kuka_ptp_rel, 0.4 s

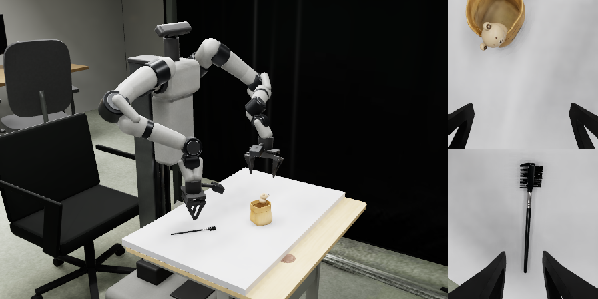R joints -28 74 -59 -127 34 63 -13, 277 -261 68, -1 0 -100, 80 -60 -1, 35. L joints -43 38 -62 -120 2 69 -48, 389 25 153, 4 -23 -97, -99 -14 -1, 89. Camera 1211 -1462 864, -52 78 -34, 83 56 0

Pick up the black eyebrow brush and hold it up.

R: PTP_REL {A1 0.79, A2 -0.26, A3 0.80, A4 0.66, A5 1.69, A6 -0.16, A7 1.67}
R: GRIP(35.7)
L: PTP_REL {A1 4.53, A2 -12.58, A3 3.97, A4 11.50, A5 -1.61, A6 -1.23, A7 2.25}
